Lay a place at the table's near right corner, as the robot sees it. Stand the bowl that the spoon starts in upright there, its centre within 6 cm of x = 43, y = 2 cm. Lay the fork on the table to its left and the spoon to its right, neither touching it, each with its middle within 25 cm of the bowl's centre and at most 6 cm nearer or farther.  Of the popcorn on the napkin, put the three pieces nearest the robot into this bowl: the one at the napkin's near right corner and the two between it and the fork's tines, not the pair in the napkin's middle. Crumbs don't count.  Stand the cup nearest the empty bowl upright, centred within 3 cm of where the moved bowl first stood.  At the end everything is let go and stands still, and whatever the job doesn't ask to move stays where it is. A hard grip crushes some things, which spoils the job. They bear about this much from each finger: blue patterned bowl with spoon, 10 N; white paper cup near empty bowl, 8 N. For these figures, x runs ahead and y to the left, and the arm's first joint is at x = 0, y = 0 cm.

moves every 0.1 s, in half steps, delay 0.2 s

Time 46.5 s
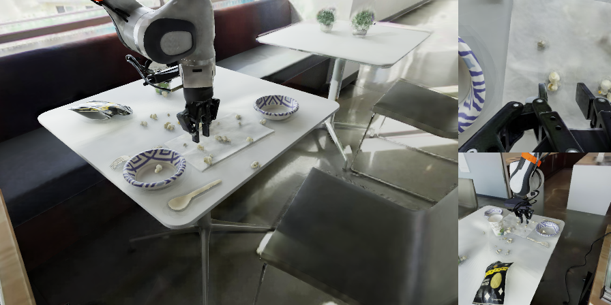C534 R477609424498600498564503577037e410466367

R492510502503506495500
R493498504503506497500
R493496504503506497500
R493496504503506497500
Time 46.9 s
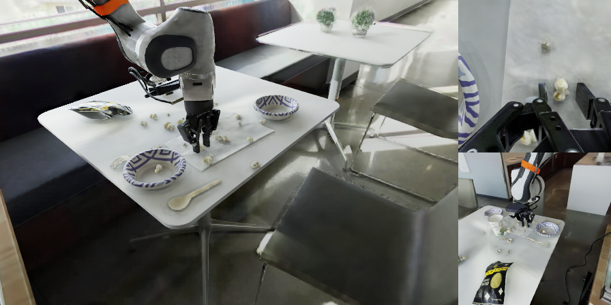C534 R477614423498600498564503576037e412468370

R493496504503506497500
R492496502503504497500
R493496498
R494496495
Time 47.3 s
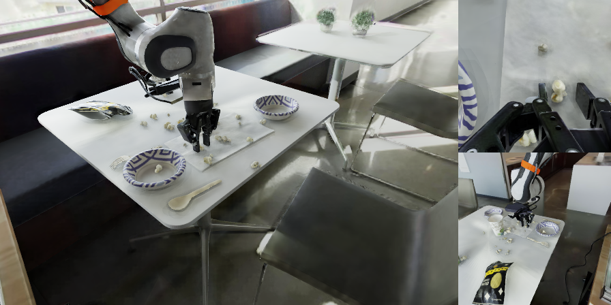C534 R476614424500600499566501575037e412468370

R496494493
R496494495
R499494496
R502496499
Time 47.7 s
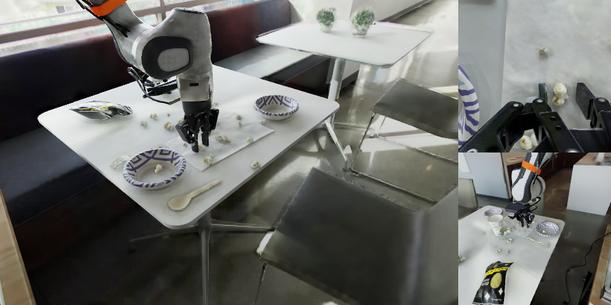C534 R476613424500600500566500575037e412468369

hold
hold
hold
hold
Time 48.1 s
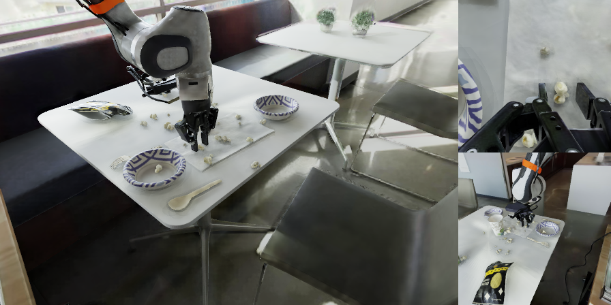C534 R476613424500600500567500575037e411467369

R502502499500500500471
R502502499500500500471
R502502499499500498475
R502502499498500499484
R500502500500500500493
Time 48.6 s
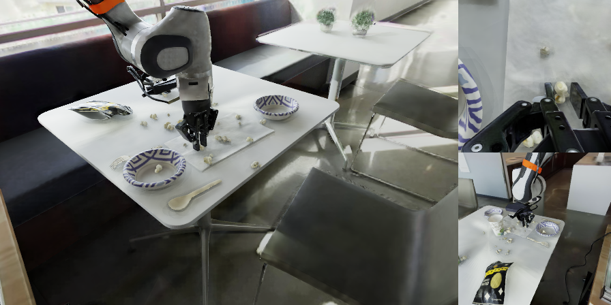C534 R476613423500600500566500575012e411467369

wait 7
R501486502
R501468502
R501438502
R500408500
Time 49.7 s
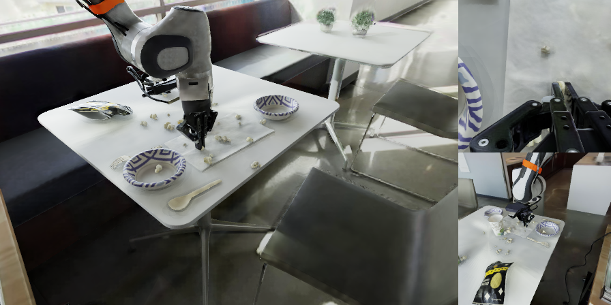C534 R476612423500600500566500575008e411466368

R496418495
R493440490
R491468484
R490488482494498500500
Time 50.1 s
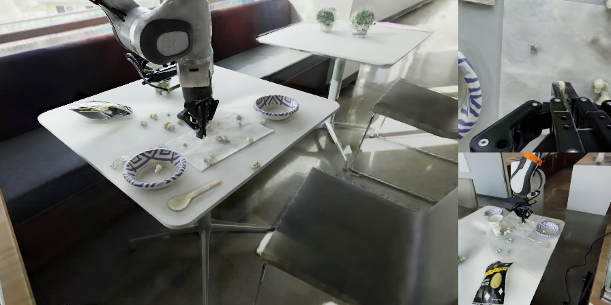C534 R477603426500600503567498574008e409463366

R493494483492498500500
R493494485494498500500
R495492491
R496490495
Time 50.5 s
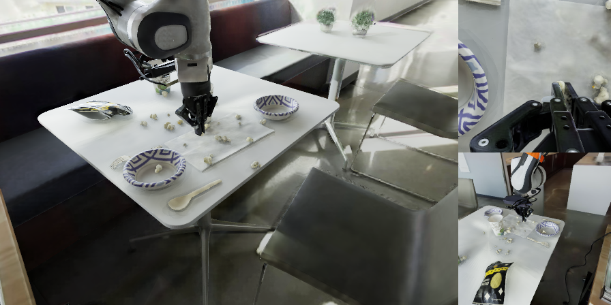C534 R476602424500600501566499575008e408461364

R498492499
R499494498
hold
hold
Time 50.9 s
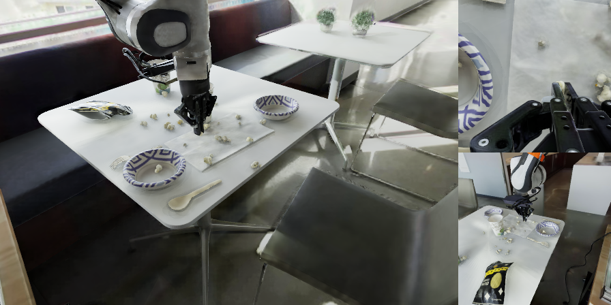C534 R476601424500600500566500575008e407461364

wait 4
R474488468
R447474435
R423462396
R407452372
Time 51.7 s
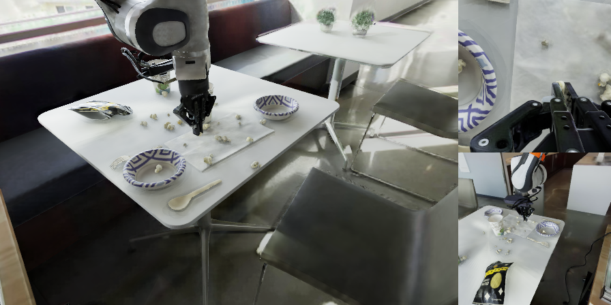C534 R473601420499600499566501575008e405458362

R406460363
R411474364
R440520397505498496500
R468562428505498496500
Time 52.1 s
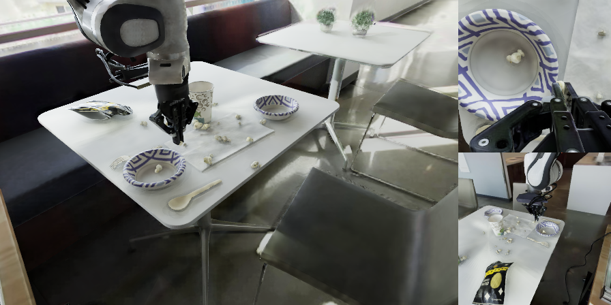C534 R461596402499600497567503574008e399451353

R493582464505496496500
R510588486
R513574500
R509560503
